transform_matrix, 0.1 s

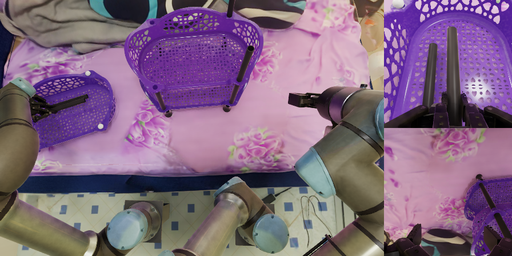R 373 -294 457, 50 -2 -87, 3 100 -1, 88. L 464 667 68, 19 -51 -84, -94 -34 0, 20. Camera 121 1 1034, 27 3 -96, 2 -100 -3
right matrix: -0.868 0.026 0.496 0.373 0.017 1.000 -0.024 -0.294 -0.496 -0.013 -0.868 0.457; gripper: 0.088
left matrix: 0.289 -0.939 0.185 0.464 -0.792 -0.343 -0.506 0.667 0.538 -0.001 -0.843 0.068; gripper: 0.020

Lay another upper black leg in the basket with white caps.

left matrix: 0.289 -0.940 0.183 0.464 -0.791 -0.342 -0.507 0.666 0.539 0.002 -0.842 0.050; gripper: 0.000
